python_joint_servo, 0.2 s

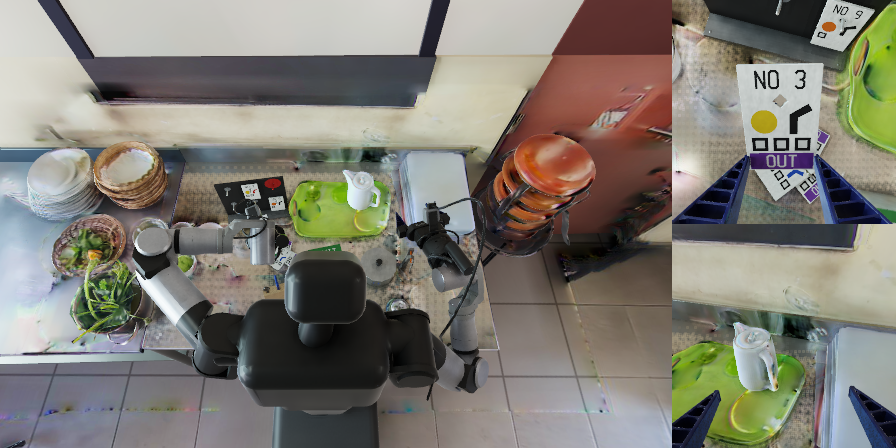R joints 3 -36 -29 -138 -60 58 -95, 438 -300 270, 92 29 -26, 30 -95 0, 103. L joints -85 67 -76 -129 58 85 -22, 403 179 148, 51 13 -85, 38 -92 8, 53. Camera -162 -31 1309, 47 -2 -88, -1 -100 2
right.servo_j([0.047, -0.631, -0.503, -2.403, -1.044, 1.011, -1.665])
right.gripper.move(0.103)
left.servo_j([-1.486, 1.173, -1.328, -2.258, 1.010, 1.484, -0.386])
left.gripper.move(0.053)

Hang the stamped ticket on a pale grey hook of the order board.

left.servo_j([-1.435, 1.247, -1.381, -2.301, 0.841, 1.436, -0.373])
left.gripper.move(0.046)
